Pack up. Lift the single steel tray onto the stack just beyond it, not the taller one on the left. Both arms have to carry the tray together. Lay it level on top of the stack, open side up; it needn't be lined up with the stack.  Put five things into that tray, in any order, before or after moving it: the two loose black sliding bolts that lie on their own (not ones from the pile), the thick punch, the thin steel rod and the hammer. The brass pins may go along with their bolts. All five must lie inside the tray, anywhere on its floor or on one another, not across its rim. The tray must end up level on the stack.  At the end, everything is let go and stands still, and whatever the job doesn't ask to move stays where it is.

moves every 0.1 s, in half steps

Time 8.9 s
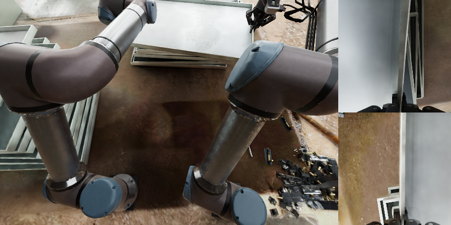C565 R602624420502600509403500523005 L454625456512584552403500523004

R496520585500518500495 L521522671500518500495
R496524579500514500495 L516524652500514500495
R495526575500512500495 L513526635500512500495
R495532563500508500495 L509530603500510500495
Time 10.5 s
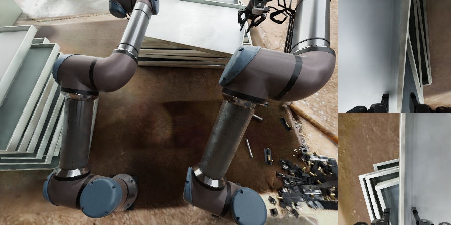C565 R601635436503600509405500532031 L457636486518584551405500533031

hold
hold
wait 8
R500484498 L499484498
R501468494 L499468498
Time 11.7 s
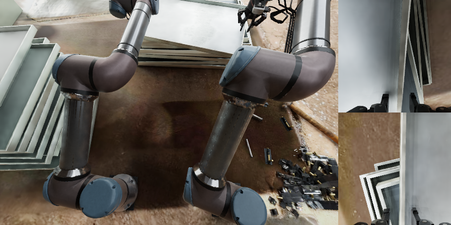C565 R601634436503600508405500532032 L457636486518584551405500533031

R521440470 L496428489
R542420444 L495390485
R576424403502494500524 L490364448
R601438368504486501524 L483342414
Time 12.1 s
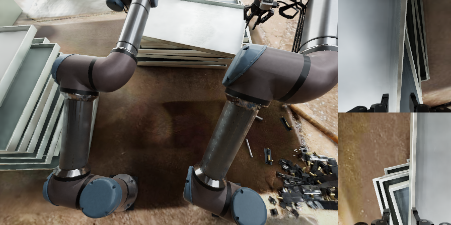C565 R606627430503600508405500532032 L457626484517585550405500533031

R620472341506472501524 L475344369500498500500
R630498325508462502524 L469360336500494500500
R631526317510452502516 L465384311498492501500
R630544315512446501500 L462402294498490501500
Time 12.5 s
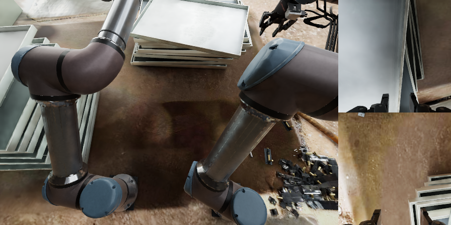C565 R619625414501599511402498521056 L454611470517585550405500531031

R628558314512440501500 L461420283498488501500
R626568314514436501500 L458432276498488501500
R624574315514434501500 L457442274498486501500
R624580315514432501500 L457450272498486501500
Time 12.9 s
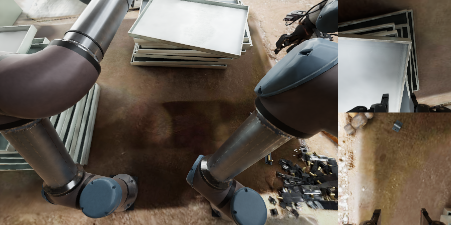C565 R637634389496599516400497492056 L449601441513586550404500526031

R621584317514432501500 L458456270496486501500
R621586319514432501500 L458462270496486501500
R621588319514434501500 L458466270496486501500
R620590321514436501500 L458470270495484503500
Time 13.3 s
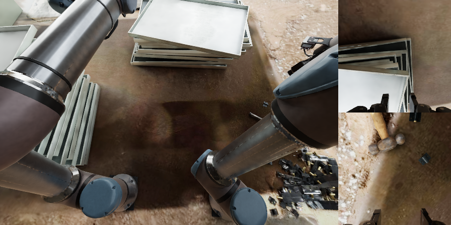C565 R652645367490598519407497464056 L444596414510587549402500521031

R620592321514442501500 L458474270495484503500
R620594321512446501500 L456476270495484503500
R615594328510456502500 L456478270495484503500
R611596333508466502500 L456480270496486501500
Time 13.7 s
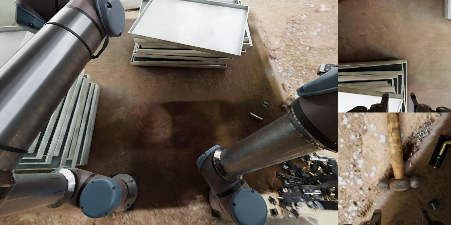C565 R665654348485597521416499445056 L439593390506588548401499515031

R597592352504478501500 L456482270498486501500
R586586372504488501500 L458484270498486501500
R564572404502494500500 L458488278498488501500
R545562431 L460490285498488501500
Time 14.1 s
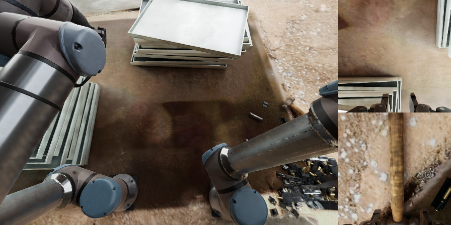C565 R677665331483596522421500438056 L434591362503588547400498509031

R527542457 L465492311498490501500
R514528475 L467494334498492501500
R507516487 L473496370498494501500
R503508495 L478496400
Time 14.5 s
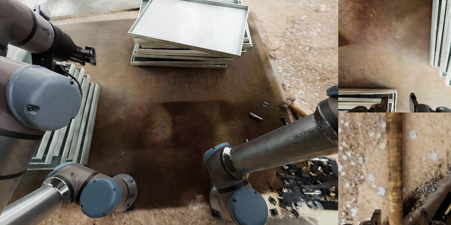C565 R680670326482596522422500438056 L430590340501589546400498505031

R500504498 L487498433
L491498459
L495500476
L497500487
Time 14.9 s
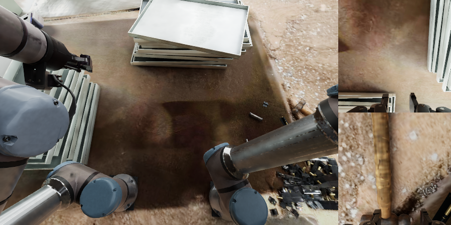C565 R680670326482596522422500438056 L429589333500589546400498505031

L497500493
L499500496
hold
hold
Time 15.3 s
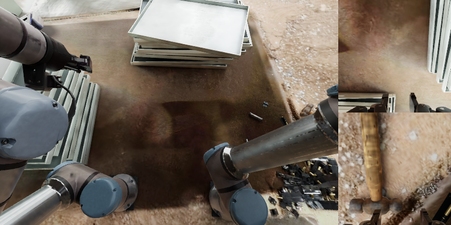C565 R680671326482596522422500438056 L429589332500589546400498505031

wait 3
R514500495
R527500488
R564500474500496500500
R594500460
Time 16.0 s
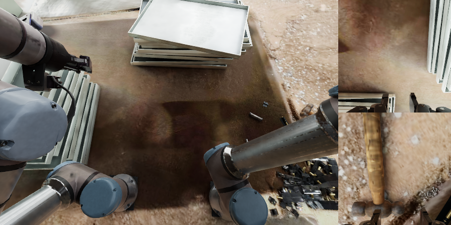C565 R683671324482596522422500437056 L429589332500589546400498504031

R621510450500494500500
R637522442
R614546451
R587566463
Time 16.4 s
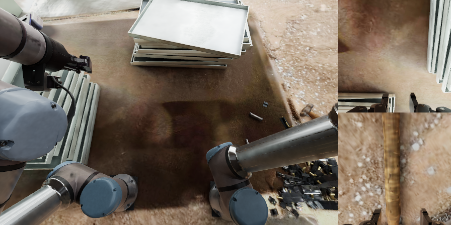C565 R696672319482596521423500436056 L429589332500589546400498504031

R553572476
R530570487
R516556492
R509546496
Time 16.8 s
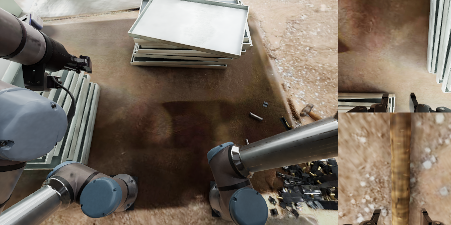C565 R702680317482596521423500436056 L429589332500589546400498504031

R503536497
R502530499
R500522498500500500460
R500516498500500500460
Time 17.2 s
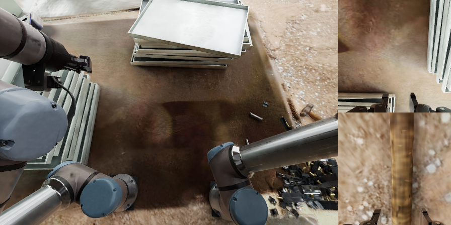C565 R703684317482596521423500436056 L429589332500589546400498504031

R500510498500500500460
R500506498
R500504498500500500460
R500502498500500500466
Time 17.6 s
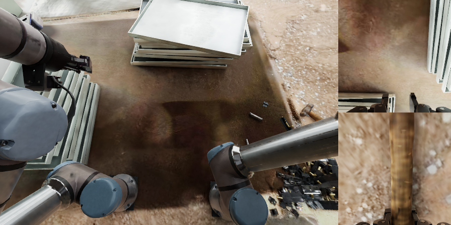C565 R703685316482596521423500436028 L429589332500589546400498504031

R499496498500500500472
R499496498500500500472
R499496498500500500472
R499496498
R498480500
R495464503
R478428524
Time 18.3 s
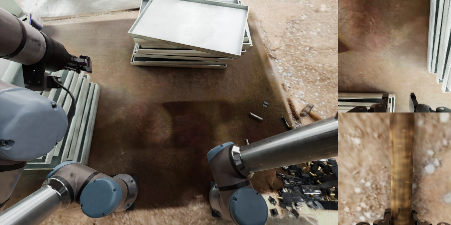C565 R702685316481596521423499436028 L429589332500589546400498504031

R463394545
R434372579
R409360606500502498490
R387362630500510498490
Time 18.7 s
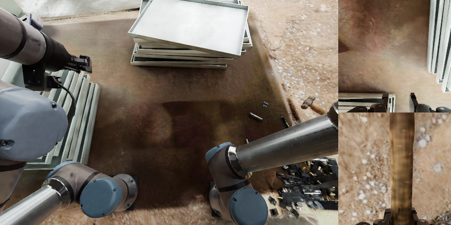C565 R695671324482596521423499436028 L429589332500589546400498504031

R373366645500518498490
R363374653500526500490
R356382657500532500490
R353386661500538500490
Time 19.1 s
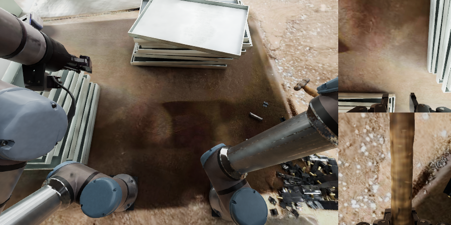C565 R680657342484596522418499443028 L429589332500589546400498504031

R351390662500542500490
R348394664502544500490
R348396665502546499490
R350398666502548499490
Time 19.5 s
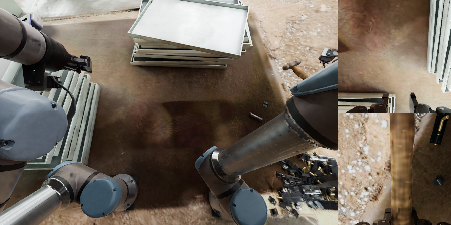C565 R662645361488596525409499459028 L429589332500589546400498504031

R347400667502550499490
R347404667500550498490
R345406667502550499490
R343410668502550499490
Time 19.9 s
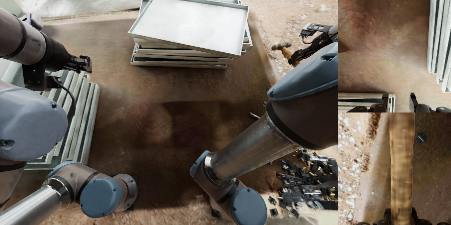C565 R646635379493596526403499476028 L429589332500589546400498504031

R343416668502552500490
R341424670502550500490
R339428669500550500490
R337434669500548500490
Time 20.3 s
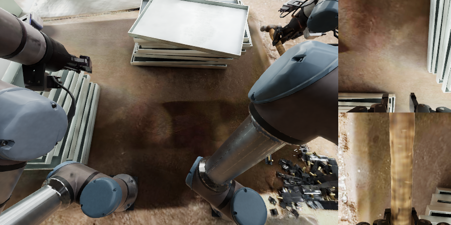C565 R628626399499596527400500497028 L429589332500589546400498504031

R334440671500548500490
R332450670500544500490
R332458672502542500490
R330474672502540500490
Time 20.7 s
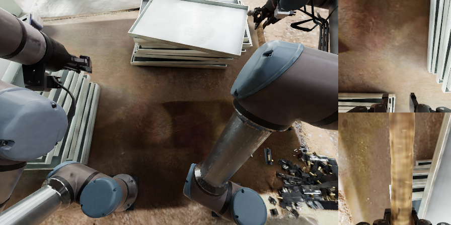C565 R606619422505596527402500518028 L429589332500589546400498504031

R330486672502536500490
R334510664500528500490
R340528657500520500490
R362546634500512500490
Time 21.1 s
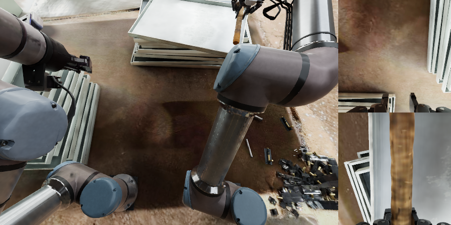C565 R587620443508596526405500531028 L429589332500589546400498504031

R381558614500506498490
R410560584
R434560561
R458550539
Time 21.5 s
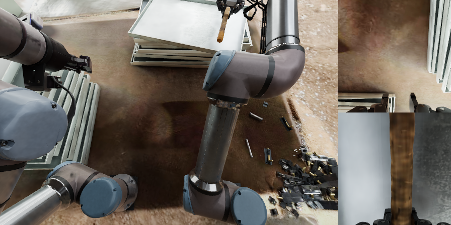C565 R576626453509596526405500532028 L429589332500589546400498504031

R474540525
R484530515
R490522508
R493516504502500500520
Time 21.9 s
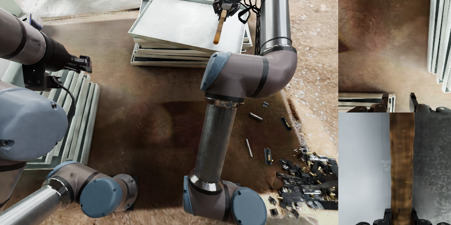C565 R573631456509596526405500532028 L429589332500589546400498504031

R495512503502500500520
R498506501502500500520
R498498501502500500520
R498492500502500500520
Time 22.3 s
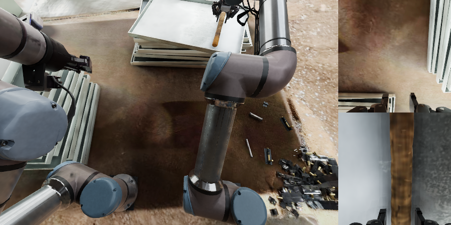C565 R573634457509596526405500532045 L429589332500589546400498504031

R498492500500500500506
R498492500
R498492500
R498492500
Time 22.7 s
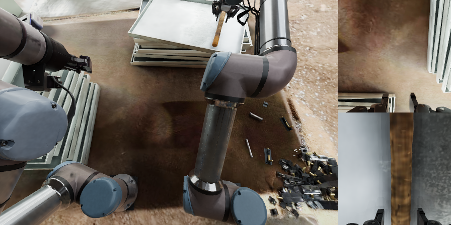C565 R573633457509596526405500532048 L429589332500589546400498504031

R498496500
hold
hold
R499482496
R500466492
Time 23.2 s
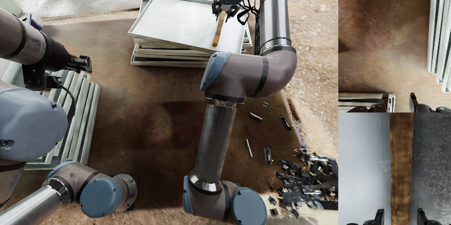C565 R572633456509596526405500532048 L429589332500589546400498504031

R514440460
R525416428
R543412377
R557420337
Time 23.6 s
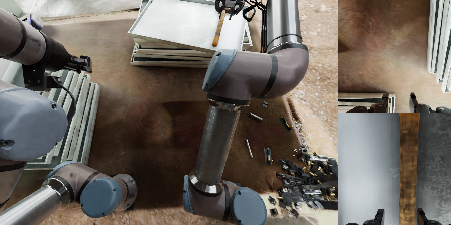C565 R574626451509596526405500532048 L429589332500589546400498504031

R566442306498498501500
R571458285495498503500
R572480273493496503500
R571494268491496504500
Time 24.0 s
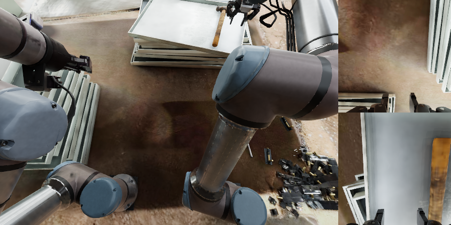C565 R583619425508597524405500532048 L429589332500589546400498504031

R570508266489496504500
R568518265489496504500
R566530265487494503500
R563540266487494503500
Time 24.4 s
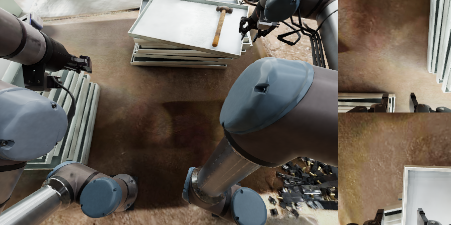C565 R592621397506598519405500530048 L429589332500589546400498504031

R561550268487494503500
R559558269486494505500
R556564271486494505500
R554570272486494505500
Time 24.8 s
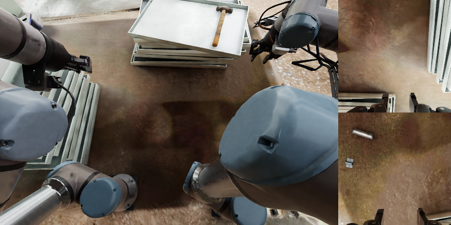C565 R600628369504599513404500527048 L429589332500589546400498504031

R551576274486494505500
R549580275487494503500
R548586277487494503500
R546590279487494503500
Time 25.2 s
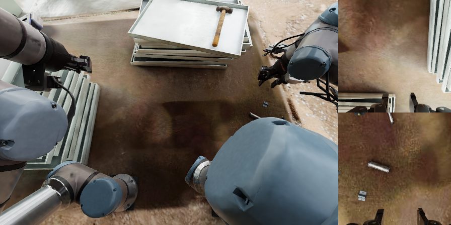C565 R606637342502600507403500525048 L429589332500589546400498504031

R546594279489494504500
R544598280489494504500
R541602282491494504500
R541604284491496504500
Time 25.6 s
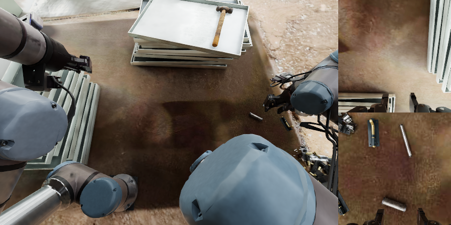C565 R612648316501600503403500523048 L429589332500589546400498504031

R539604291493496503500
R537604299
R532598323
R526592346
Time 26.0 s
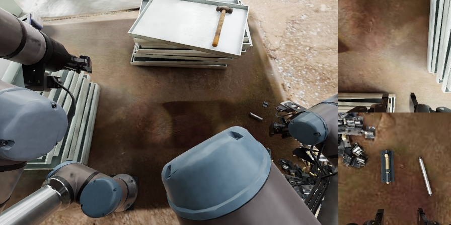C565 R617661292499600500402499521048 L429589332500589546400498504031

R517576383
R512564414
R507544446
R503528470
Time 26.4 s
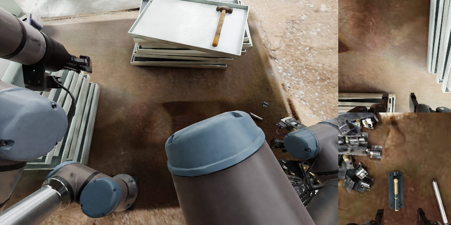C565 R619668281499600500402499521048 L429589332500589546400498504031

R502516484
R502508492
R501504496
hold
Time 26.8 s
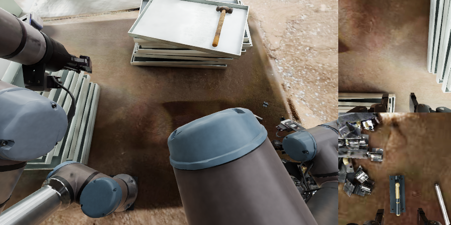C565 R619670279500600500402500521048 L429589332500589546400498504031

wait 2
R498512489
R496524481500496500500
R496546472500494500500
R495566468500492500500
R496570472500492500500
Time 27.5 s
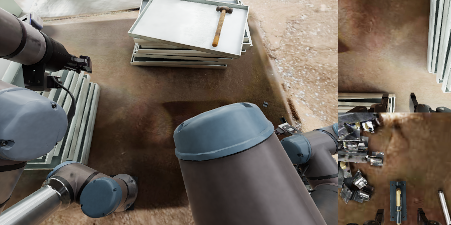C565 R619675276500600500402500519048 L429589332500589546400498504031

R497570479
R499558487
R499546494
R499534498
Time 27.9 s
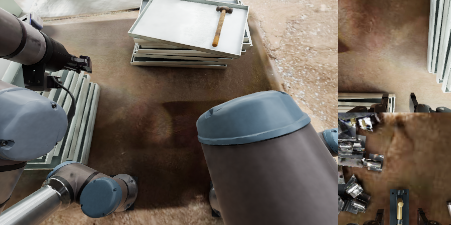C565 R618682274500600500402500517048 L429589332500589546400498504031

R499528498
R500520500500500500460
R500514500500500500460
R500508500500500500460
